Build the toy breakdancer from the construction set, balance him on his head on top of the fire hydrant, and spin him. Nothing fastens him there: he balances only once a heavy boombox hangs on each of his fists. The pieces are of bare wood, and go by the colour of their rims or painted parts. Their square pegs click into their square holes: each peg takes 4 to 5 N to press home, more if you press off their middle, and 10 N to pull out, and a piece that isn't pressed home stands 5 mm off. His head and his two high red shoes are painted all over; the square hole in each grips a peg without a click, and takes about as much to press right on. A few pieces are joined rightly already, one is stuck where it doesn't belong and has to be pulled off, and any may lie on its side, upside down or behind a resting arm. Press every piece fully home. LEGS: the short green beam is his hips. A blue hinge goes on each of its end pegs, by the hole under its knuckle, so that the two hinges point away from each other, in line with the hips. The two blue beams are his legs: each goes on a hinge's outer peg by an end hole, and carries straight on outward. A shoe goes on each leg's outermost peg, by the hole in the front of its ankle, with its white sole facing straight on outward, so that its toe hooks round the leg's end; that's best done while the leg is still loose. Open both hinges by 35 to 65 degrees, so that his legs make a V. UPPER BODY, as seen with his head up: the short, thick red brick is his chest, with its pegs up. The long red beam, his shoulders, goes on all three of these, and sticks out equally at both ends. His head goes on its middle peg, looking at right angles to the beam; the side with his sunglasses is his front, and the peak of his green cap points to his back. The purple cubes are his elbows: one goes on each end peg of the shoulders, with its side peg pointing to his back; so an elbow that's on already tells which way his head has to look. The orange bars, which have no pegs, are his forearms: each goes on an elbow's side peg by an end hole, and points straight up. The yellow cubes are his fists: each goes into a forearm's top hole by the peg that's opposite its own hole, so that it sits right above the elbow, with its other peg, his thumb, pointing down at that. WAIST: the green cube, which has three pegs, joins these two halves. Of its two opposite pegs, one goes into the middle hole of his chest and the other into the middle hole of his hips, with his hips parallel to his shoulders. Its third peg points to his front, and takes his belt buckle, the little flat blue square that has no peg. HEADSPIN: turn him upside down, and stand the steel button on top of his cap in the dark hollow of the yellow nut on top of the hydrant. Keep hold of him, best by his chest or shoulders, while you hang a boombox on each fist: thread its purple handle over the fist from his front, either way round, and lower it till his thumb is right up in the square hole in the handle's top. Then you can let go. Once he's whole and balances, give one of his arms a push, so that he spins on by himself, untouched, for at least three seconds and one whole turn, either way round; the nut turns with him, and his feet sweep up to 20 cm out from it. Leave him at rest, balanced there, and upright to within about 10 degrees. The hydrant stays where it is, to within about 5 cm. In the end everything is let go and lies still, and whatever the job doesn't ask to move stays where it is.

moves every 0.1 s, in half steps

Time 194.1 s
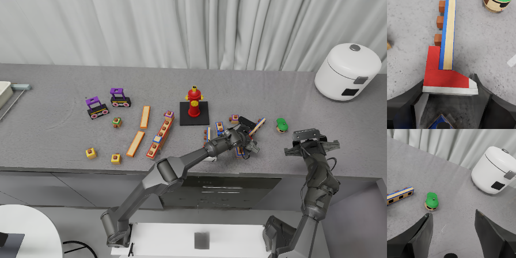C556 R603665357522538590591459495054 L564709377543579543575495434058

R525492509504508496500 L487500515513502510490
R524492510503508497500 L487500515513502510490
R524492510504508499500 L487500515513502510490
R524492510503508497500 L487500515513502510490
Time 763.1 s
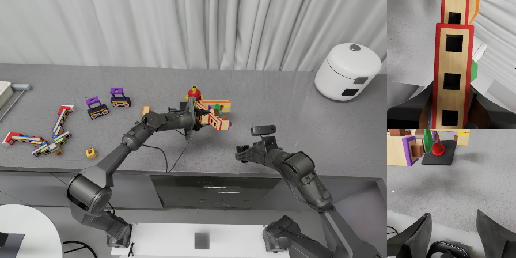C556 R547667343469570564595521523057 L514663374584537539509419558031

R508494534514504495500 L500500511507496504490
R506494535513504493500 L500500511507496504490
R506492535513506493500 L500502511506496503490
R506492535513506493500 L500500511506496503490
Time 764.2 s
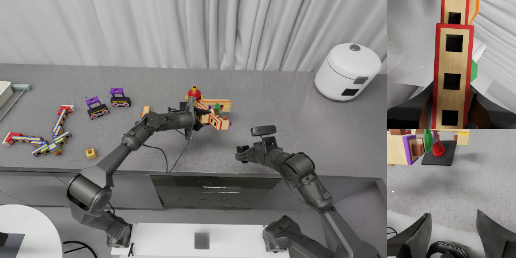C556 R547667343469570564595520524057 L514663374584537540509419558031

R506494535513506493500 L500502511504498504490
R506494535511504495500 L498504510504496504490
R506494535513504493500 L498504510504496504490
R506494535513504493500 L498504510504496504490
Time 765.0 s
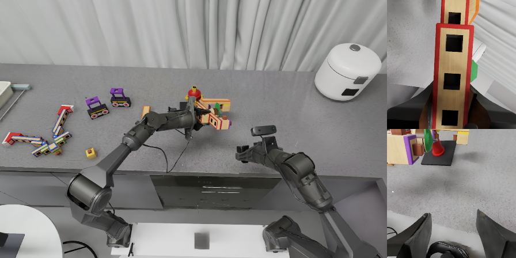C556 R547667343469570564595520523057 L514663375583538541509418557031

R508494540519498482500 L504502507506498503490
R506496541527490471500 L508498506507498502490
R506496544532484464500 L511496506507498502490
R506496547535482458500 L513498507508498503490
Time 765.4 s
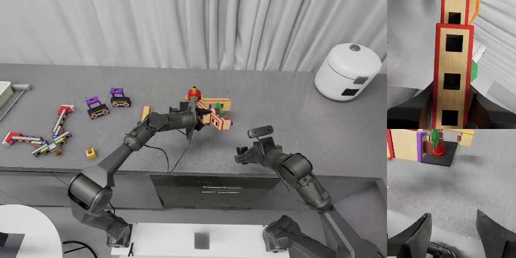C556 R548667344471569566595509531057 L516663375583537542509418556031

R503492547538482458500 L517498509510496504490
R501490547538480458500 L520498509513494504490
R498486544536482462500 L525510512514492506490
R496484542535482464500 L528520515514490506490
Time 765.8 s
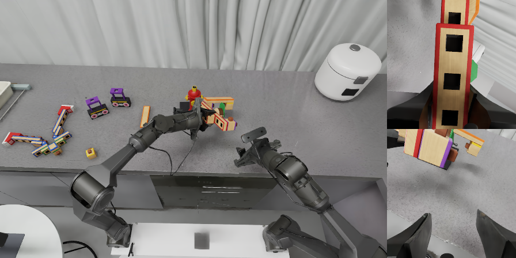C556 R547668346475566571590489543057 L520664375581537545510415552031

R494482542536482462500 L522524515513492507490
R491480542540478461500 L512524513510494507490
R487478541540476461500 L505522511508494509490
R482476539542476460500 L503518509508496509490
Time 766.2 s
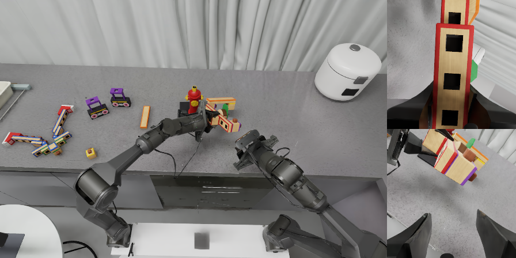C556 R546667348475561575580469551057 L523668377579537548510414550031

R480474536542476460500 L504516507510496507490
R478472535543476461500 L503516506510496507490
R475470535543474461500 L503514506510496507490
R473470532543474461500 L501510507508496506490
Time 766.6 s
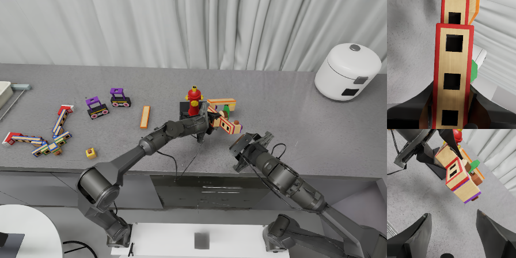C556 R544665349474554580566450556057 L525671377578538550511414549031

R468468528545474463500 L498506507508496506490
R467466526546474461500 L497504506508498506490
R464466523546472461500 L496502504507498504490
R461464521546472461500 L493500504507498504490
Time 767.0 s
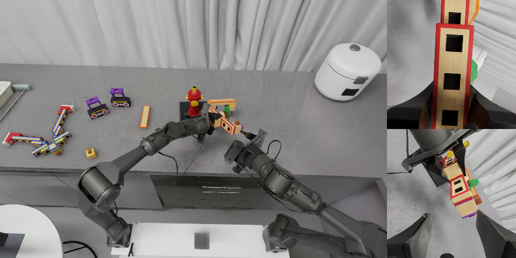C556 R540663349470547583549433555057 L525671377577538550511414549031

R457464516546472464500 L493500504507498504490
R456464515547472463500 L493498504507498504490
R457466513544474465500 L493498504507498504490
R460468513542478468500 L494498503507498504490
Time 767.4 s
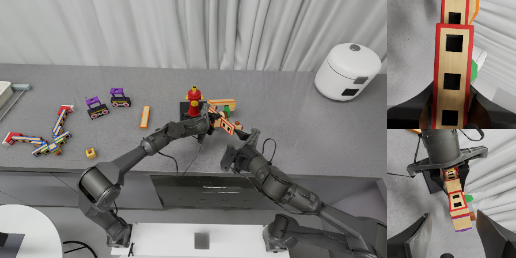C556 R535660349465539585532419550057 L525672377577538550511414549031

R466476522533486474500 L496498504507498504490
R468486531527492476500 L493498504507498504490
R472492535522496479500 L493498504507498504490
R477494539519500482500 L493498504507498504490
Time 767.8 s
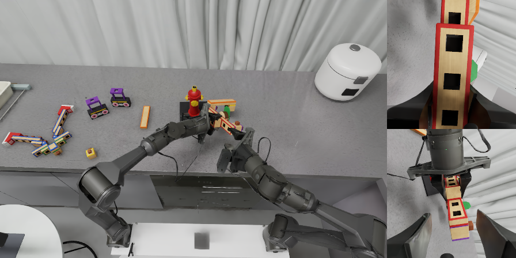C556 R532661350465538586524415547057 L525672377577538550511414549031

R482488536517500483500 L493498504507498504490
R484484532517500486500 L493498504507500504490
R487478527520498489500 L493498504508500506490
R488478522519498490500 L493498504508500506490
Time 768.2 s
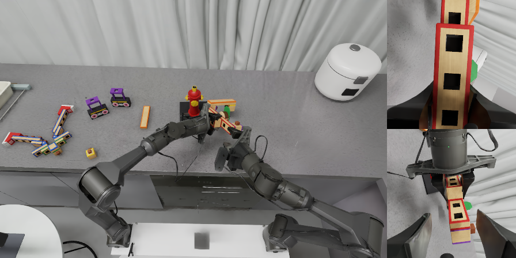C556 R532662352467539586523415547057 L525672377577538550511414549031

R488478522519498490500 L493498504507498504490
R488478522519498490500 L493498504507498504490
R490480521519498490500 L493498504507498504490
R490478521519498490500 L493496504507500504490
R490478521519498490500 L493498504507500504490
R490478521519498490500 L493498504508498506490
R490478521519498490500 L493498504508498506490
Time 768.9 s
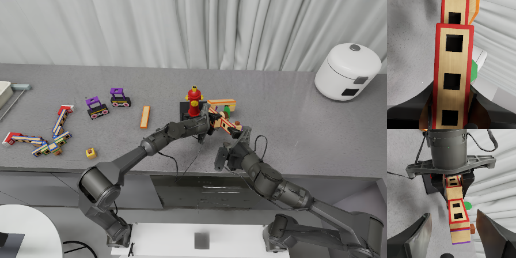C556 R532662352467539586522415547057 L525672377577539550511414549031

R490478521519498490500 L493496504507498504490
R491480520517498492500 L494496506507500504490
R495480515516498493500 L494496506507500504490
R500484511513500496500 L494496506508500503490
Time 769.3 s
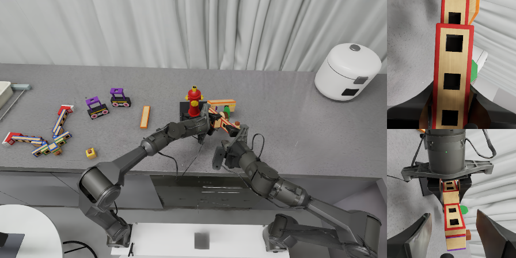C556 R530661354466536587520413544057 L525672377577539550511414550031

R503486509510500496500 L493494504508500503490
R504486507510500496500 L493494504508498503490
R504488507509500494500 L491496506507498504490
R504490507509500494500 L491496506507498504490
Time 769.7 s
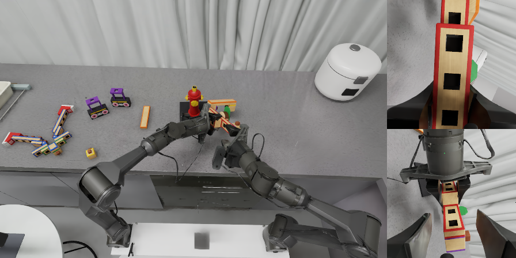C556 R530660354466536587521412544057 L525672377577538550511414549031

R504490507509500494500 L491496506507498504490
R503488506509500494500 L491496506507498504490
R503490506509500494500 L491496506507498504490
R503490506509500494500 L491496506507498504490
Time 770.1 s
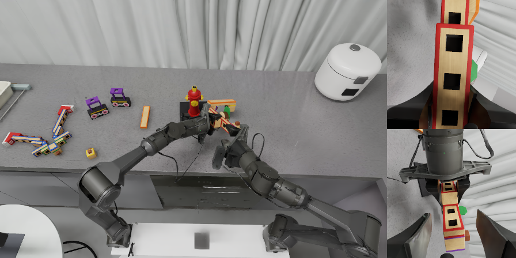C556 R530660354466536587521412544057 L525672377577539550511414550031

R503490506509500494500 L493494504507498504490
R503490506509500494500 L493494504507500504490
R503490506509500494500 L493494504508500503490
R503492506507500496500 L493494504510500504490
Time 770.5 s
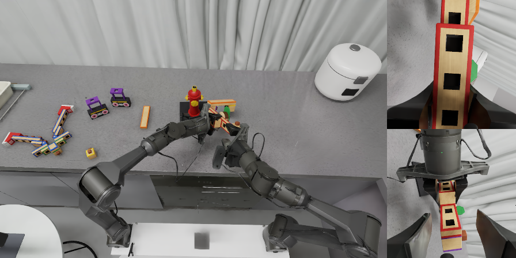C556 R530659354467534588519411542057 L525672377577539550511414549031

R503494503 L493494504508500506490
L491496506507498504490
L491496506507498504490
L493494504507498504490
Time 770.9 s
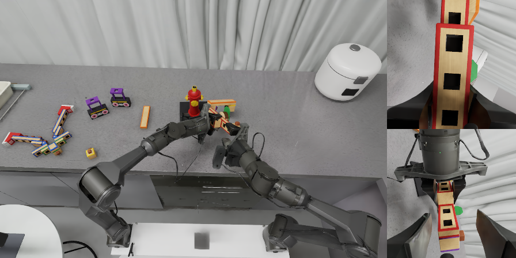C556 R530659355467533588519411541057 L525672377577539550511414549031

L493494504507498504490
L493494504508500503490
L493492504508500503490
L493494504508500503490
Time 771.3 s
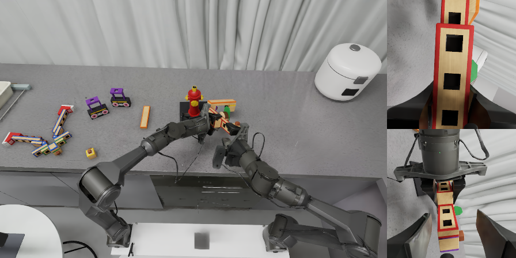C556 R530659355467533588519411540057 L525672377577539550511414549031

L491496506507498504490
L491496506507498504490
R498510513499504496500 L491496506507498504490
R497518528496508493500 L493494504507498504490
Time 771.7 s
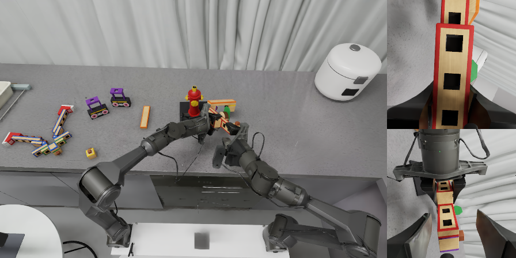C556 R530660356468534589518410541057 L525672377577539550511414549031

R495524538494510491500 L493494504507498504490
R494522542494512491500 L493494504507500504490
R495518541494512491500 L493494504508500503490
R496516540494512494500 L493492504508500503490
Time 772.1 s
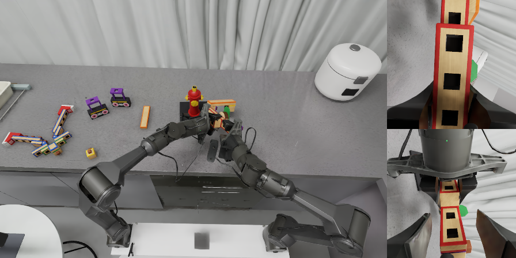C556 R529665362475539589515411543057 L525672377577539550511414549031

R499508528497510497500 L493494504508500503490
R501506524497508497500 L493494504507498504490
R501504521499508499500 L491496506507498504490
R502502523499508499500 L491496506507498504490
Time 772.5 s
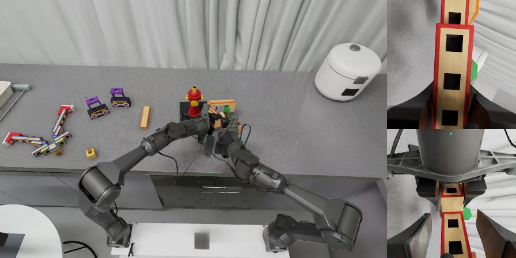C556 R528668367480541589513411544057 L525672377577539550511414550031

R503498514 L493494504510500504490
R504496513 L493494504510500504490
R504496513500506500500 L493494504508500506490
R504496513500506500500 L491496506507498504490
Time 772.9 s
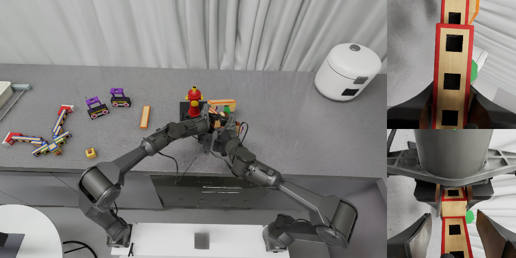C556 R528669369482542589513412545057 L525672377577539550511414549031

R504496516500506500500 L491494506507498504490
R507496516500508500500 L493494504507498504490
R507492510500506503500 L493494504508498503490
R508490503 L493492504508500503490
